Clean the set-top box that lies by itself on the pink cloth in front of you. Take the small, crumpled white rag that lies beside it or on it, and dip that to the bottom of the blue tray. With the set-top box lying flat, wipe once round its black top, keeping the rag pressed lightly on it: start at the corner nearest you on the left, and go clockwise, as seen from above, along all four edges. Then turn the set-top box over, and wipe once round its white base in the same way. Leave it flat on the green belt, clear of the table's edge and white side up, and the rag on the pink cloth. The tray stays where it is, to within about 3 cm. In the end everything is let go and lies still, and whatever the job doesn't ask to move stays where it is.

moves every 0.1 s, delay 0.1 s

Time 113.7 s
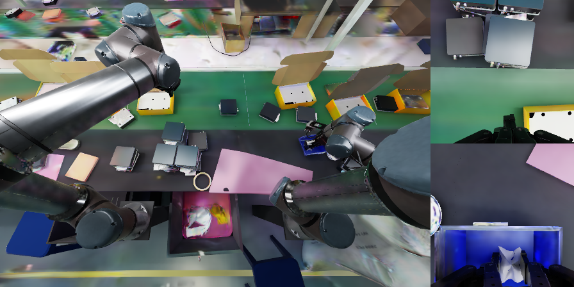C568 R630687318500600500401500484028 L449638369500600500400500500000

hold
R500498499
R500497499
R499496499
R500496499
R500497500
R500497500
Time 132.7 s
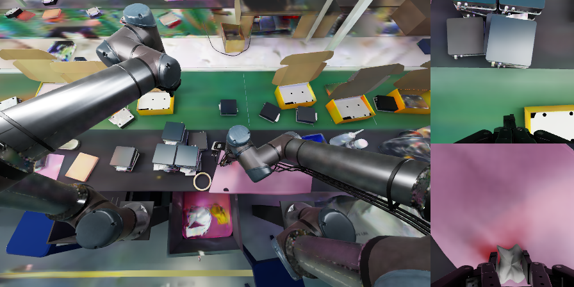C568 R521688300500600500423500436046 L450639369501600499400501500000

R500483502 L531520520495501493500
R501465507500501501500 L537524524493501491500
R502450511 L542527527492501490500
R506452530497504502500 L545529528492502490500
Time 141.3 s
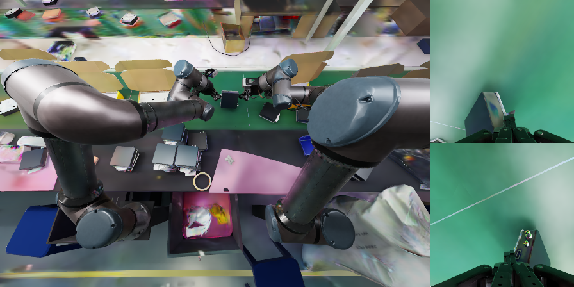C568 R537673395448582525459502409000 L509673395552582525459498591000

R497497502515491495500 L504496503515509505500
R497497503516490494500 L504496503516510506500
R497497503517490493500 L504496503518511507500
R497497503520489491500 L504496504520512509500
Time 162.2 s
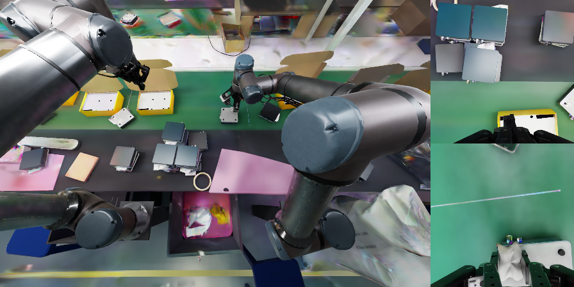C568 R531682378500600500489500401030 L428614357501600500400501501000

R501501476
R500501475
R499501475
R499501474
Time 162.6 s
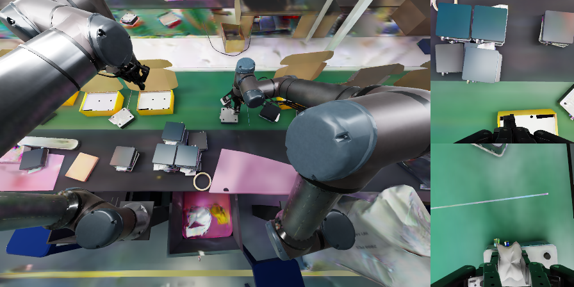C568 R532682373500600500489500401030 L428614357501600500400501501000

R499501473
R499502479
R499502478
R499502478
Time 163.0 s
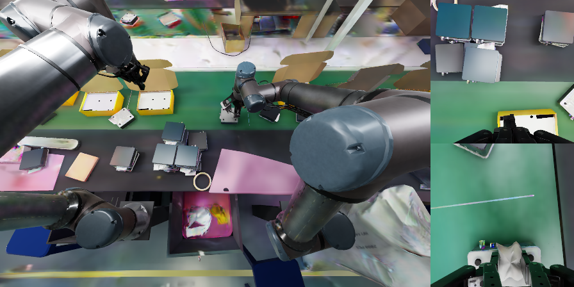C568 R532682368500600501489501401030 L428614357501600500400501501000

R499501476
R499501479
R494501484
R490500490
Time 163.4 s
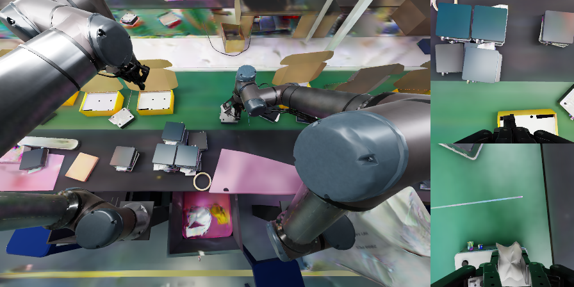C568 R532682363500600501489501401030 L428614357501600500400501501000

R484500493
R480500496
R477500497
R477501499
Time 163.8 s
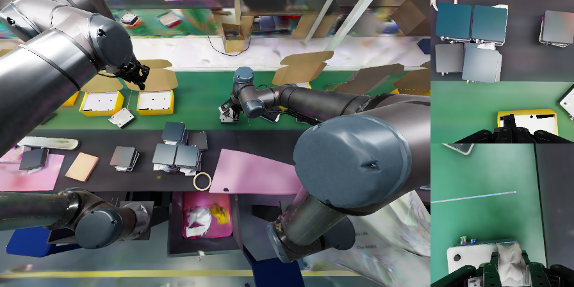C568 R528682362500600500489500401030 L428614357501600500400501501000

R482501499
R483501499
R484501499
R483501499
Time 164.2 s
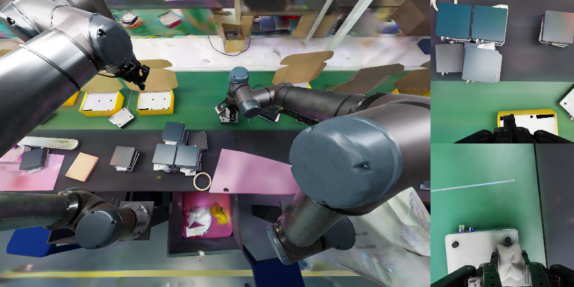C568 R524682362500600500489500401030 L428614357501600500400501501000

R484501500
R484501500
R485501500
R487501499
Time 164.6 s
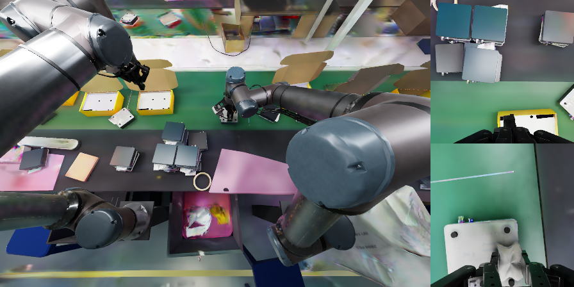C568 R521682362500600500489500401030 L428614357501600500400501501000

R488502499
R489502499
R490502499
R490502499
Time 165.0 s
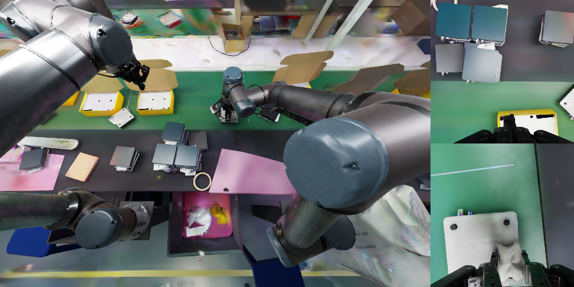C568 R518682362500600500489500401030 L428614357501600500400501501000

R491501498
R491501498
R492501498
R493501498
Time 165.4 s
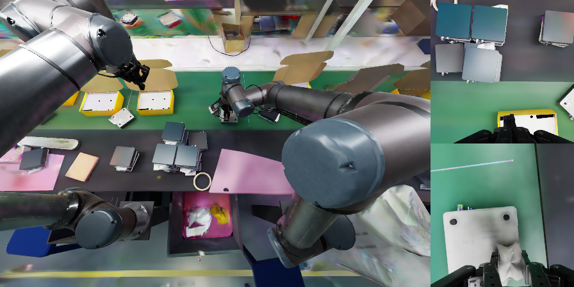C568 R517682362500600500489500401030 L428614357501600500400501501000

R493501498
R493501499
R493501499
R494502499
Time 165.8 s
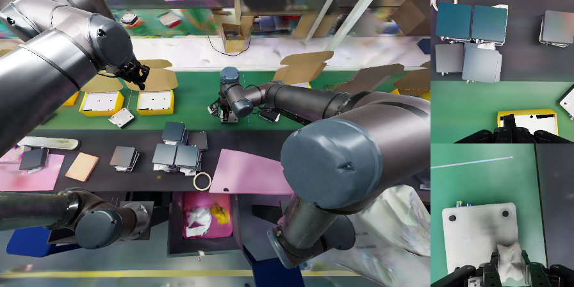C568 R516682362500600500489500401030 L428614357501600500400501501000

R494502499
R494502499
R494502499
R493501498
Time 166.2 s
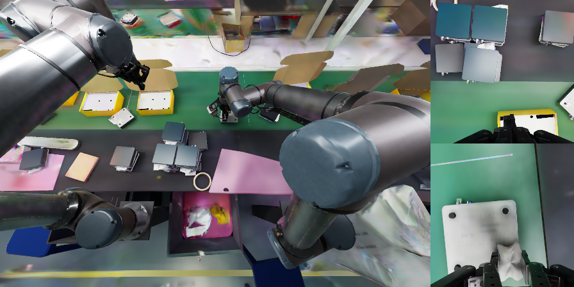C568 R515682362500600500489500401030 L428614357501600500400501501000

R494501498
R495501498
R496501498
R497501498
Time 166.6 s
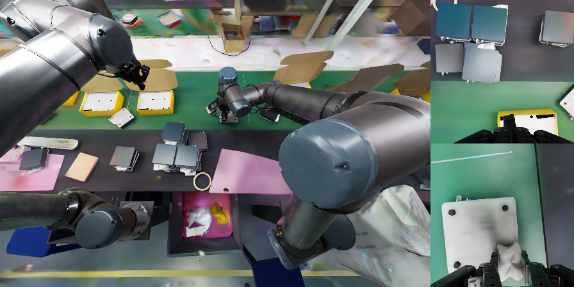C568 R514682362500600500489500401030 L428614357501600500400501501000

R497501499
R500500500
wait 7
R500492499
R500484498
R502480484
R503477471
R507482443
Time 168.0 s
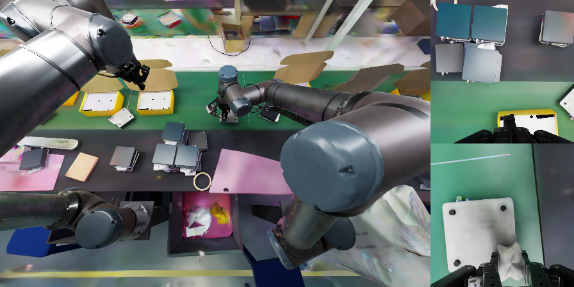C568 R514679360500600500489500401030 L428614357501600500400501501000

R510489419
R513494399
R515497386
R517499379
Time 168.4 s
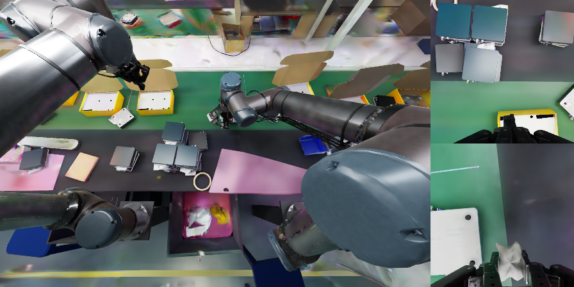C568 R516676341500600500489500401030 L428614357501600500400501501000

R517500376
R516502389
R514505401
R510518428
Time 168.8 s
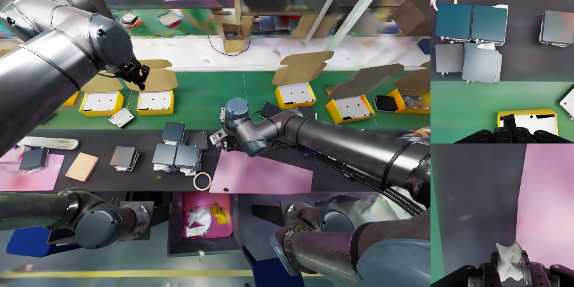C568 R520676313500600500489500401030 L428614357501600500400501501000

R507530451
R504534471
R502534484
R501526491
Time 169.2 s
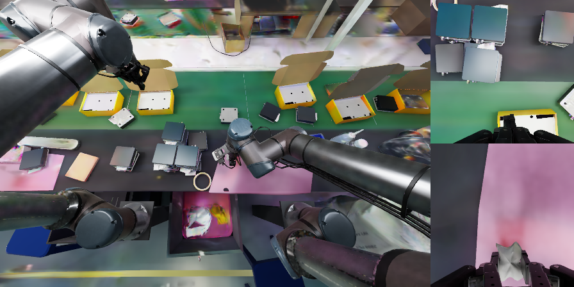C568 R522683302500600500489500401027 L428614357501600500400501501000

R500517495500500500473
R500510497500500500473
R500505498500500500473
R500503499
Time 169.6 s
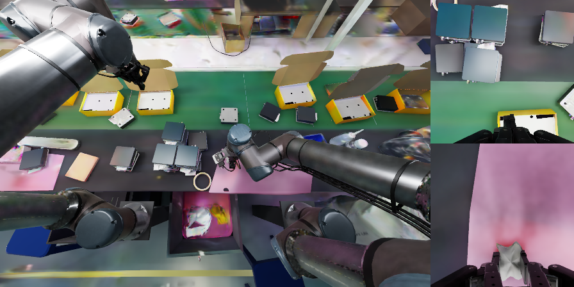C568 R522687301500600500489500401027 L428614357501600500400501501000

hold
hold
R500500499500500500533
R500500499500500500533
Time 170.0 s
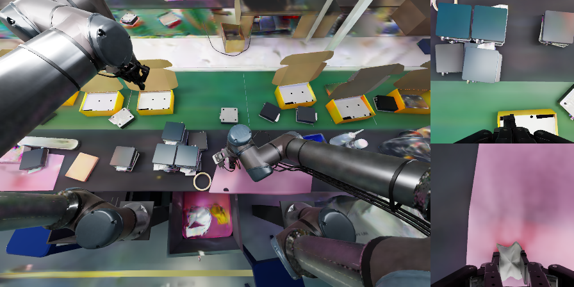C568 R522687301500600500489500401027 L428614357501600500400501501000

R500500499500500500533
R500499499500500500533
R500492500500500500523
R499484500500500500508
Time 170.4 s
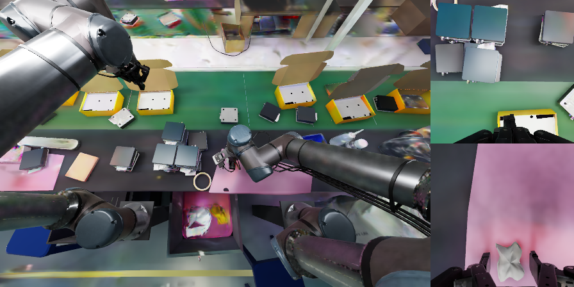C568 R522687300500600500489500401060 L428614357501600500400501501000

R502465501
R505449503
R521435506
R537427510
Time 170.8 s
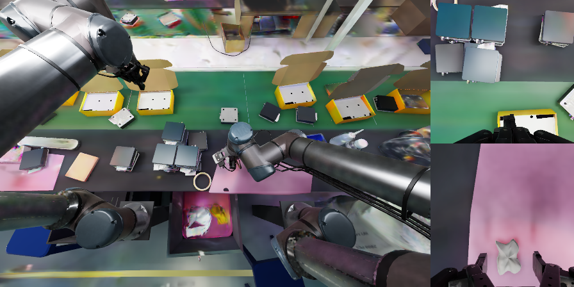C568 R523679300500600500489500401060 L428614357501600500400501501000

R560427514
R579429518
R592433520
R600435522
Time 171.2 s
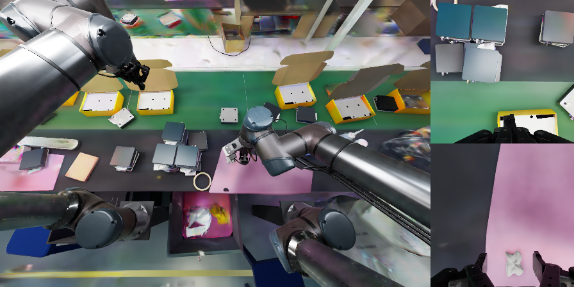C568 R538662304500600500489500401060 L428614357501600500400501501000

R604437522
R606438522
R599443520
R592447518
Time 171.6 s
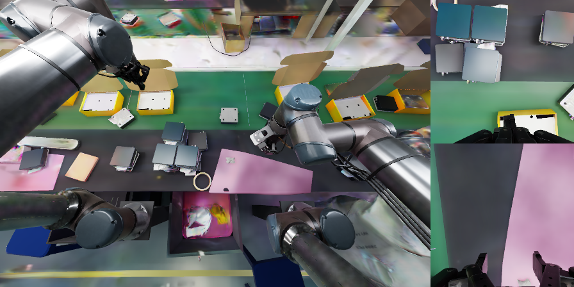C568 R562647309500600500489500401060 L428614357501600500400501501000

R573458514
R557467511
R538478507
R523486505
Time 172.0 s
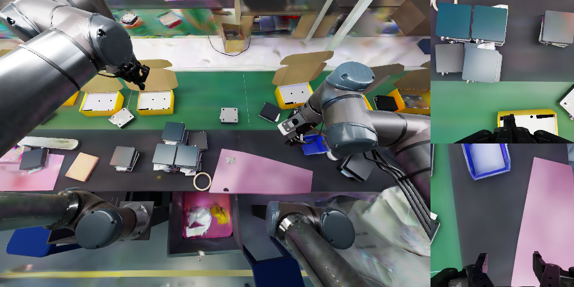C568 R579638312500600500489500401060 L428614357501600500400501501000

R513492503
R507495502
R504497502
R502498501
